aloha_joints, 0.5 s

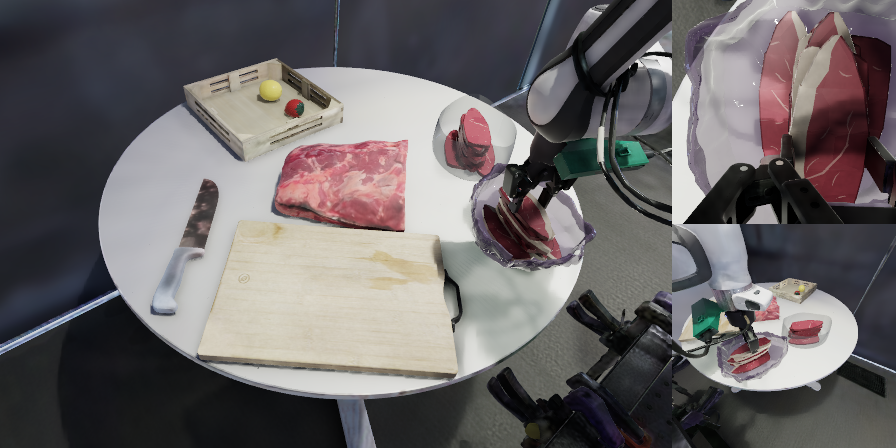R joints -2 22 -14 -139 16 160 -3, 459 -159 69, 0 0 -100, 43 90 0, 56. Camera 227 501 606, 54 -46 -71, -62 -78 3
[-0.040, 0.382, -0.249, -2.425, 0.272, 2.792, -0.059, 0.63]

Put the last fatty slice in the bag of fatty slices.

[-0.037, 0.372, -0.252, -2.433, 0.269, 2.789, -0.055, 0.30]
